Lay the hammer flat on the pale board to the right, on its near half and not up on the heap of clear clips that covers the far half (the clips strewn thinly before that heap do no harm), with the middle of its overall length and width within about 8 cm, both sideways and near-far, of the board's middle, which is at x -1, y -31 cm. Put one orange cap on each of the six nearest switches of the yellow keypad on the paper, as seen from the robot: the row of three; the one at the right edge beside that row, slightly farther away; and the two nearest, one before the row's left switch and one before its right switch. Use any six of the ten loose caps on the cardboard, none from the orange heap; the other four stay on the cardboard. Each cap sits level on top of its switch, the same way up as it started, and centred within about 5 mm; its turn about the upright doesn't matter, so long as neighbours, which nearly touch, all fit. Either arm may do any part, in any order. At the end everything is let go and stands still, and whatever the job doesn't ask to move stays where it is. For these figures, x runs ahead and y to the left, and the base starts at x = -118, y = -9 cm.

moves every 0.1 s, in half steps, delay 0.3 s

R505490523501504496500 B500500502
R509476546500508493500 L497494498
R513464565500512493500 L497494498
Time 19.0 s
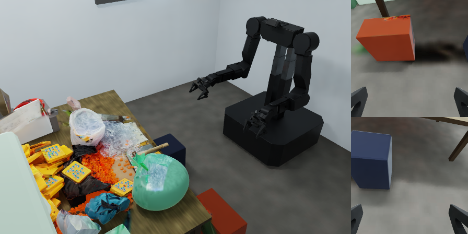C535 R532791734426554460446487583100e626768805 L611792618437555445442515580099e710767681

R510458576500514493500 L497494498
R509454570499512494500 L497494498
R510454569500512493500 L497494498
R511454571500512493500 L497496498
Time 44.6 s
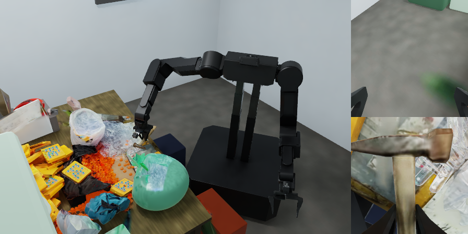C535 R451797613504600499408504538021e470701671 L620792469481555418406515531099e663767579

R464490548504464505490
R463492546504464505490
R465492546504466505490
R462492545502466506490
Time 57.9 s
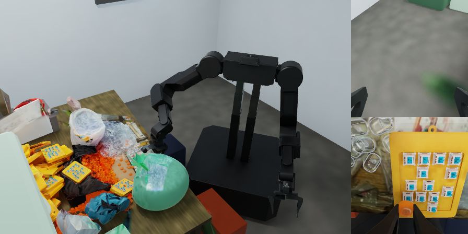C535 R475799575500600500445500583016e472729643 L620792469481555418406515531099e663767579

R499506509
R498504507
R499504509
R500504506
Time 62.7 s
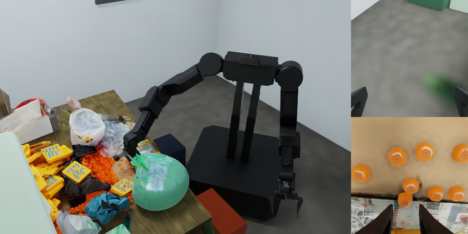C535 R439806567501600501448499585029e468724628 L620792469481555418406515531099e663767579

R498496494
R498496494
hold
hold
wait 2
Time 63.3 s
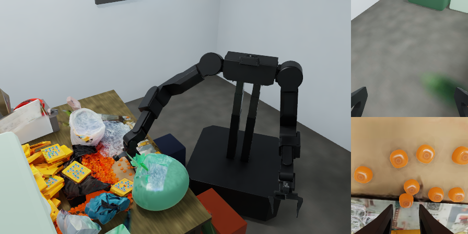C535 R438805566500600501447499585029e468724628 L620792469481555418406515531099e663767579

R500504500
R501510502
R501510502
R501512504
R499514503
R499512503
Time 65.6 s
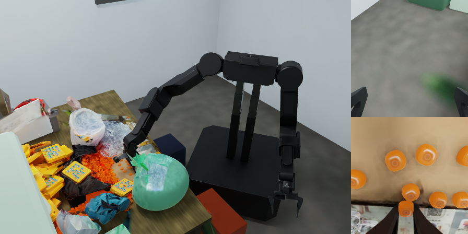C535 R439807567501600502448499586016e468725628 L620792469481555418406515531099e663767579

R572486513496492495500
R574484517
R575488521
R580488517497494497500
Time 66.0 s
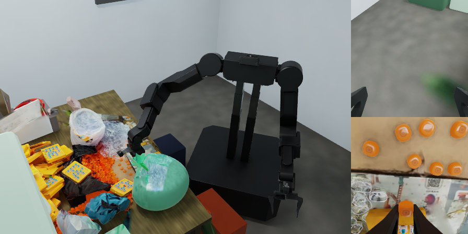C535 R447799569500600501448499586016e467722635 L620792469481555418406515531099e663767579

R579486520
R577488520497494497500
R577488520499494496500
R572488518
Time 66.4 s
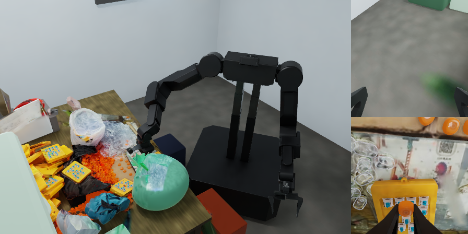C535 R460797573500600501448499586016e468723640 L620792469481555418406515531099e663767579

R565490516
R553496513
R542506511
R534514507
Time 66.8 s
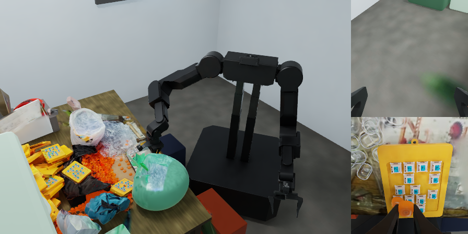C535 R471796576501600501448499585016e469724643 L620792469481555418406515531099e663767579

R533520510
R531518510
R527514510
R524512509
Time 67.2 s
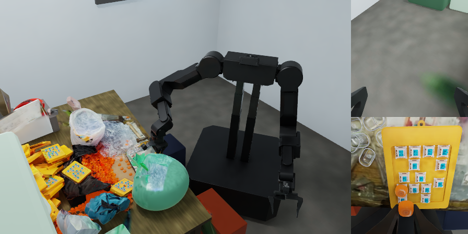C535 R476797578500600500447500585016e470725645 L620792469481555418406515531099e663767579

R522516507
R517516507
R513518508
R511514509
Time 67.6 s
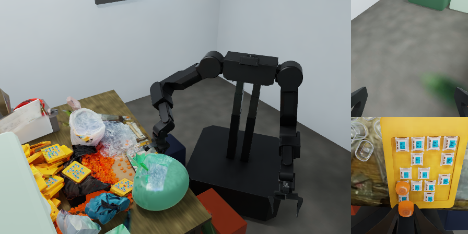C535 R478799578500600500447500585016e471727645 L620792469481555418406515531099e663767579

R510510509
R508510510
R508510510
R508508510
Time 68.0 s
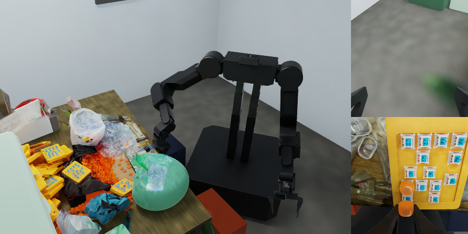C535 R479800578501600499446501584016e472728645 L620792469481555418406515531099e663767579

R508508510
R506506506
R505502502
hold
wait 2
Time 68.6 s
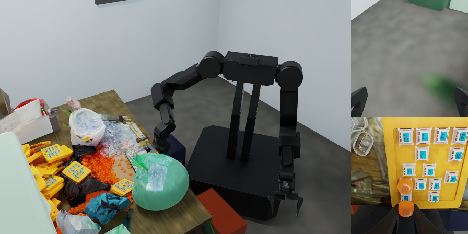C535 R480801579501600500446500584016e472729645 L620792469481555418406515531099e663767579

R500506500
R499512498
R499510498
R498510501
R496510499
R498508501
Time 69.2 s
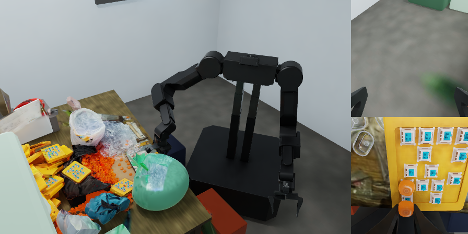C535 R480802578501600500446501584016e473729645 L620792469481555418406515531099e663767579

R498504501
hold
hold
hold
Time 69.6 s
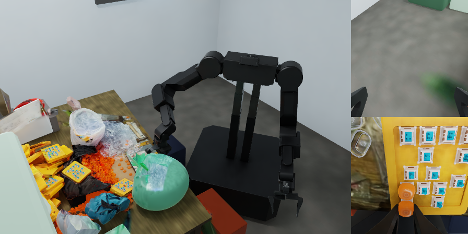C535 R480804578501600500446500584016e473730645 L620792469481555418406515531099e663767579

R498500501499500503514
R497500499498500501514
R503500501499500498509
hold
hold
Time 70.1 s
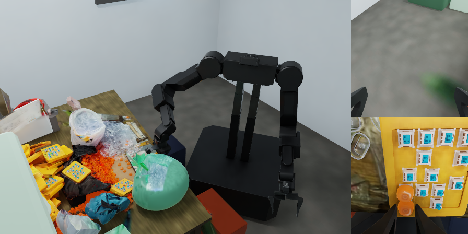C535 R480804579500600500446500584025e473730645 L620792469481555418406515531099e663767579

hold
R492472496
R485448494
R454450482497484503500
R428462468495468504500
R438478479499480504500
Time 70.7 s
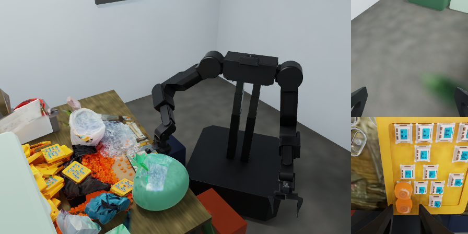C535 R480803580503600503447499585029e472728645 L620792469481555418406515531099e663767579

R432496494504482505500
R432502485501470502500
R430496488502484506500
R423492491503484508500
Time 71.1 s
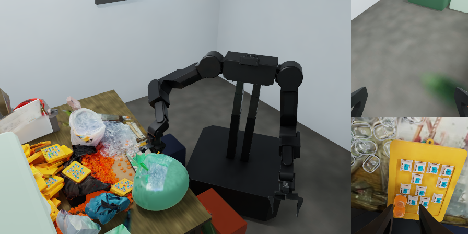C535 R471798575503600499429502571029e468721644 L620792469481555418406515531099e663767579

R427496485501470504500
R429494490502482506500
R421492491503484508500
R421496487501470504500
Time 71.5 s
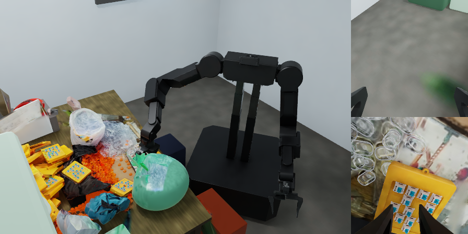C535 R462799572503600499418503557029e466718641 L620792469481555418406515531099e663767579

R431494490499484504500
R426496494500486506500
R433498489502474506500
R428494487502484506500
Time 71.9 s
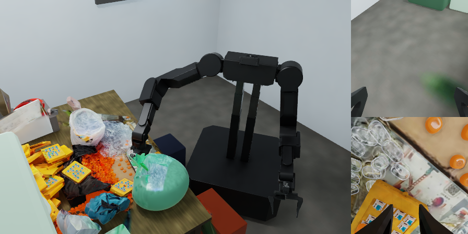C535 R450799568503600499409503541029e464715637 L620792469481555418406515531099e663767579

R449504486499492503500
R464518493501494502500
R471518495
R472510493501498502500
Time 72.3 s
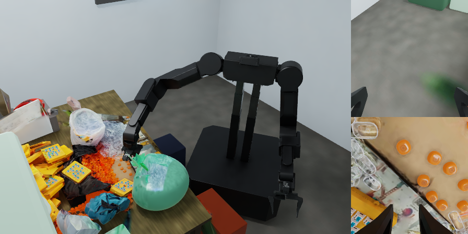C535 R438799566501600499403501526029e463714632 L620792469481555418406515531099e663767579

R477506493
R482504496501498502500
R488506496
R491506492
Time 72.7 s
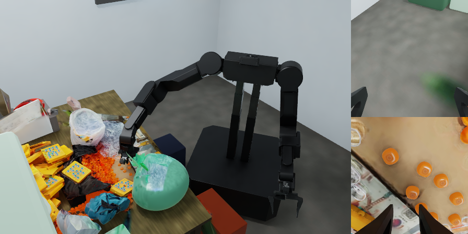C535 R434803566501600500403501523029e464716627 L620792469481555418406515531099e663767579

R494508494
R494506496
R494500496
R494496496
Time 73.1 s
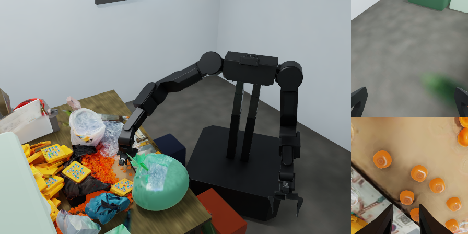C535 R433805566501600500403501523029e464717625 L620792469481555418406515531099e663767579

R494494494
R494494494
R496494493
R496494493
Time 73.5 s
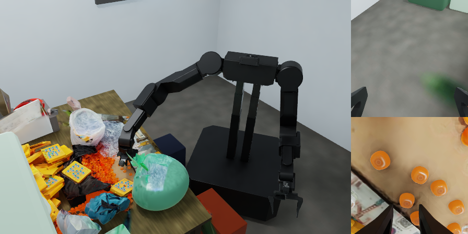C535 R433806566501600500403501523029e464717625 L620792469481555418406515531099e663767579

R498494494
R499496496
hold
hold
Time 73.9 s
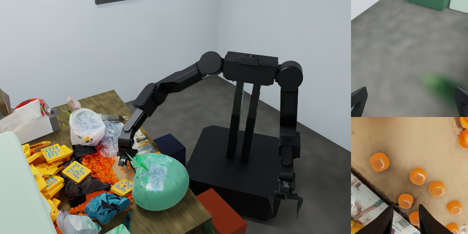C535 R433806565501600500403501523029e464717624 L620792469481555418406515531099e663767579

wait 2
R500506500
R500510500
R502514499
R500516500
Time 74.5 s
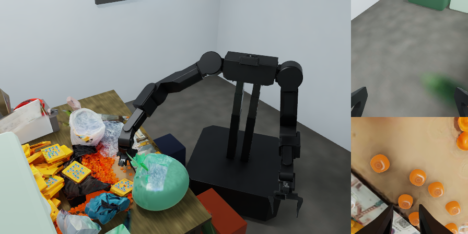C535 R433805565500600500402500522029e464717624 L620792469481555418406515531099e663767579

R499510503
R497502503
R497498503
R497500503
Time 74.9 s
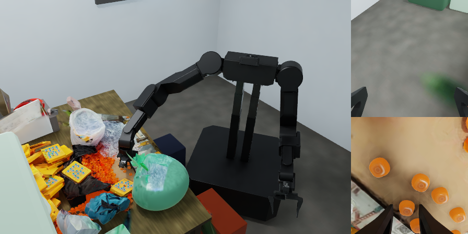C535 R433808565501600500402501522029e465718623 L620792469481555418406515531099e663767579

R497500503
R497498503
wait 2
R498498501500500500484
R498500501500500500484
R498498501500502500493
hold
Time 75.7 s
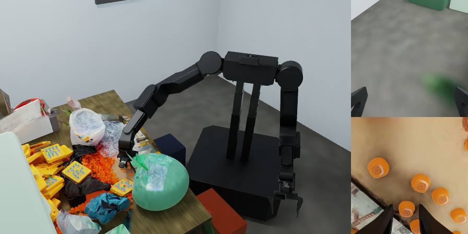C535 R433808565501600500402501522025e465718622 L620792469481555418406515531099e663767579

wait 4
R504472501
R507446502500498500500
R529440505496478501500
R551456520498464501500
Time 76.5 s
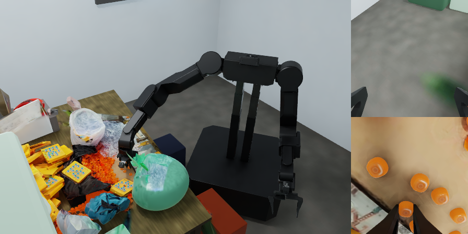C535 R433807565501600502403500524016e464717624 L620792469481555418406515531099e663767579

R576480529502456499500
R581490527499456498500
R555498519500472500500
R553500526504472501500
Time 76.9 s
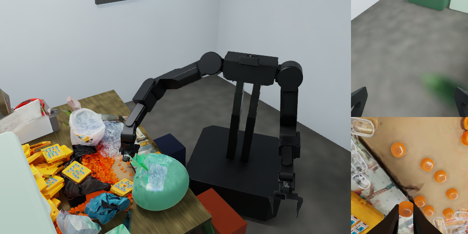C535 R440797568500600500400500506016e462712631 L620792469481555418406515531099e663767579

R564496527502464499500
R551498525502474499500
R552500529504472499500
R563496529502464499500
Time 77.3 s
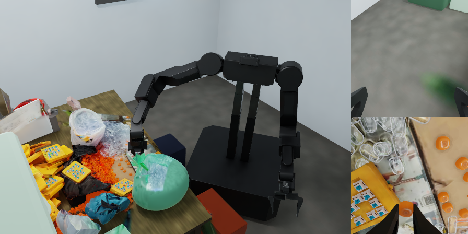C535 R449796570500600499401499488016e461708636 L620792469481555418406515531099e663767579

R550498527504474499500
R550498527504474499500
R553498524500472500500
R554498528502474499500
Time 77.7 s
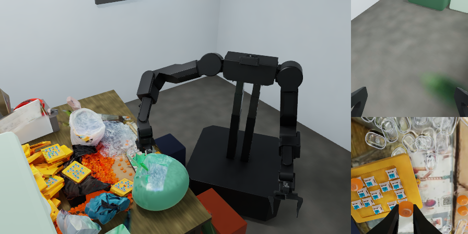C535 R458795574500600499405500468016e461705640 L620792469481555418406515531099e663767579

R544510525504480499500
R536516519502486499500
R532520521504490499500
R532518519503490497500
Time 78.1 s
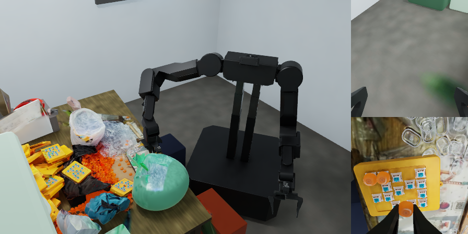C535 R466795577499600499411499454016e460703641 L620792469481555418406515531099e663767579

R524512513501492497500
R521512512502494499500
R518516511
R518520509
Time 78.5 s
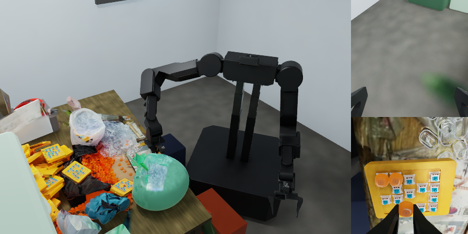C535 R469797579499600499414499449016e461704642 L620792469481555418406515531099e663767579

R515522507
R512522511
R510516509e506516504
R506514513e506514504
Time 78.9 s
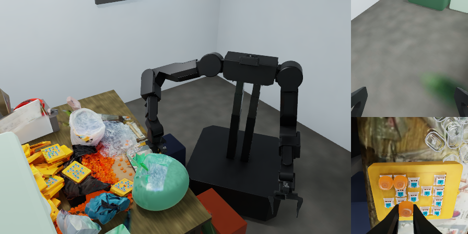C535 R471799579499600499415498447016e461705642 L620792469481555418406515531099e663767579

R504510505
R499504504
R499504504
R499504504
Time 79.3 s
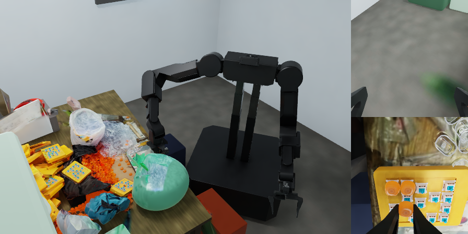C535 R473800580500600499416499446016e461707642 L620792469481555418406515531099e663767579

R501504504
R501504502
hold
hold
hold
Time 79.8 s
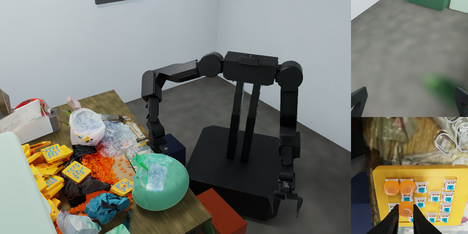C535 R473801580500600500416500446016e462707642 L620792469481555418406515531099e663767579

hold
R499504498
R498510494
R501512496
R501512496
R499506496
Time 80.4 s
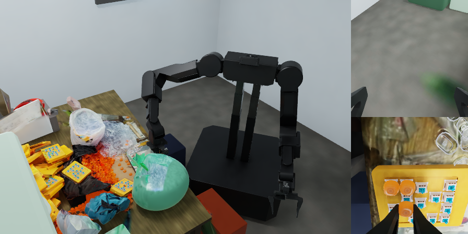C535 R472802580499600500416500446016e462707642 L620792469481555418406515531099e663767579

hold
hold
R501498497
hold
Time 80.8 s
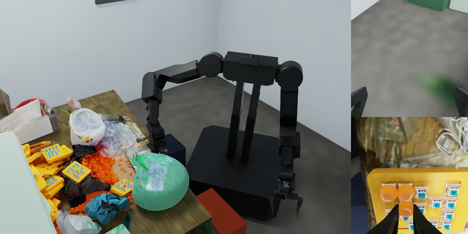C535 R472804580499600500416500446016e462709641 L620792469481555418406515531099e663767579

hold
R502498499499500498515
R502498499502500499515
R501500502502500499509
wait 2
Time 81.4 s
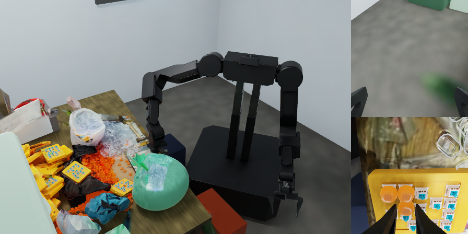C535 R472804580499600500416500446029e462709641 L620792469481555418406515531099e663767579

hold
R492472496
R486448496
R452454491
R427468485
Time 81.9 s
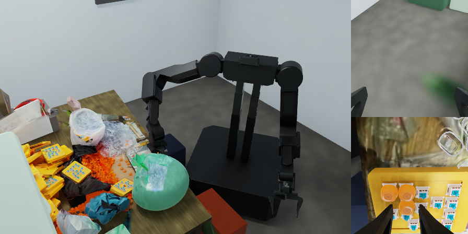C535 R473803580502600501415502447030e462708641 L620792469481555418406515531099e663767579

R415486481
R409494487499506504500
R411498486499504504500
R414502483
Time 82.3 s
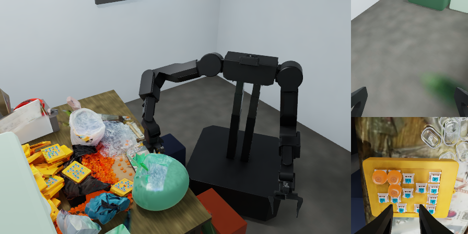C535 R464797579502600501417503445030e461705640 L620792469481555418406515531099e663767579

R441502488499506503500
R440502493501506502500
R436502492
R425500484499506503500
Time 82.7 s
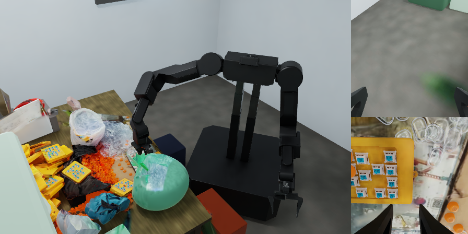C535 R449797576501600500416501446030e460706636 L620792469481555418406515531099e663767579

R443502494501506502500
R457514504503506501500
R467520503
R474520498
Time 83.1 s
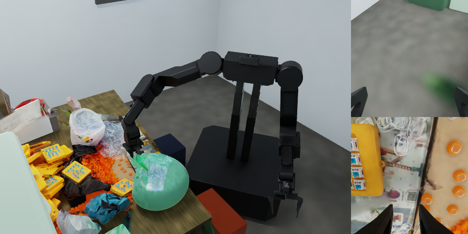C535 R440797573501600500416501445030e461707631 L620792469481555418406515531099e663767579

R477514500
R479510501
R482508502
R490512501
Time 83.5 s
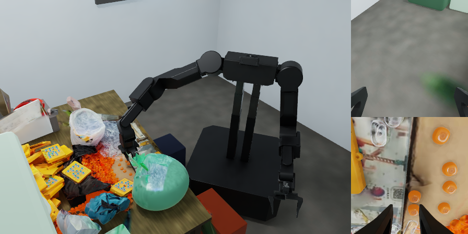C535 R433801573501600500416501446030e461709625 L620792469481555418406515531099e663767579

R496514501
R499516503
R497512503
R496506501
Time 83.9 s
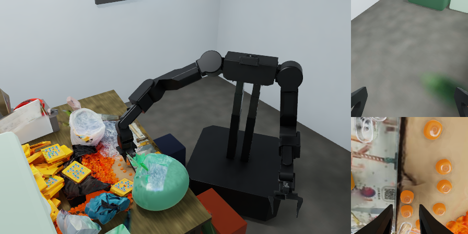C535 R431803573501600500415501447030e462710622 L620792469481555418406515531099e663767579

R496500501
hold
hold
R497504499
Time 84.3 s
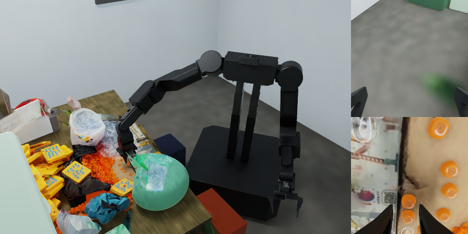C535 R432805573502600500415502447030e462711621 L620792469481555418406515531099e663767579

R496510499
R496510499
R496512501
R496512501
R499510503
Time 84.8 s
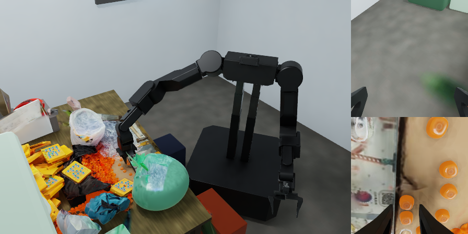C535 R431806573502600500416501446030e462711620 L620792469481555418406515531099e663767579

R498504501
hold
hold
hold
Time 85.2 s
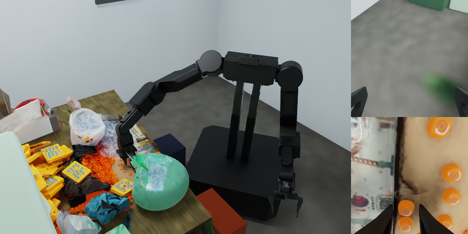C535 R431808573502600500416501447030e463712618 L620792469481555418406515531099e663767579

hold
R500500500501500502484
R500500500500500500484
R504500499499498498492
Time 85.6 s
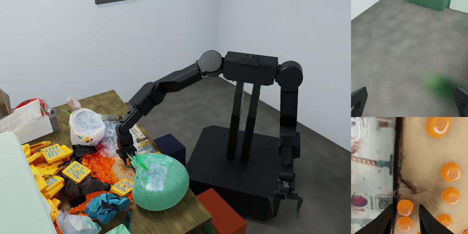C535 R431808573501600500415501447030e463712618 L620792469481555418406515531099e663767579

hold
hold
hold
hold
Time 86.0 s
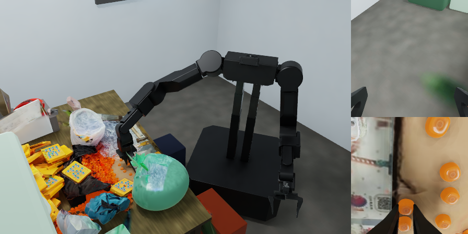C535 R430808573501600500416501446015e463712618 L620792469481555418406515531099e663767579

hold
R503472501
R505446502
R529442505
R549460526
R570478533502492499500
R579480522499492498500
